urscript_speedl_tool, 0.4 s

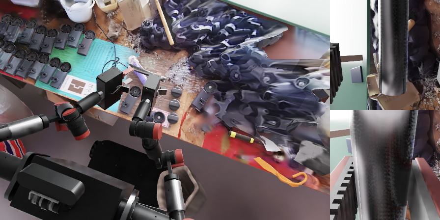R -30 951 389, 24 52 82, -18 86 -49, 22. L -142 923 388, 57 49 67, -19 86 -47, 48. Camera 1304, 0 97 26, 100 0 0

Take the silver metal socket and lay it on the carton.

speedl(in_tool([0.000, 0.001, 0.001, 0.00, 0.00, 0.00]), a=5) # right
rq_move(255) # right
speedl(in_tool([0.005, 0.001, 0.041, 0.01, -0.02, 0.00]), a=5) # left
rq_move(102) # left
